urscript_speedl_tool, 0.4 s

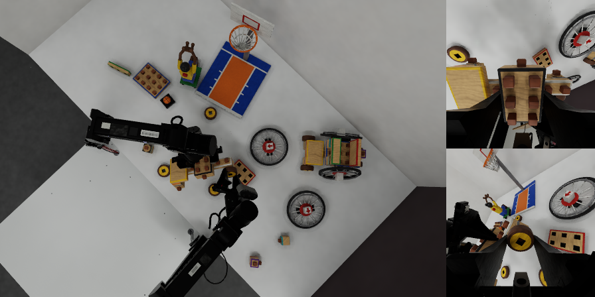R 25 1062 25, -9 46 89, 69 67 -27, 52. L -66 1050 58, 25 92 -31, 96 -21 17, 63. Camera 1233, 0 99 11, 100 0 0

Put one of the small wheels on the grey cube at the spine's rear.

speedl(in_tool([0.000, 0.000, 0.000, 0.00, 0.00, 0.00]), a=5) # right
rq_move(226) # right
speedl(in_tool([-0.006, 0.000, -0.001, -0.01, 0.00, 0.00]), a=5) # left
rq_move(191) # left
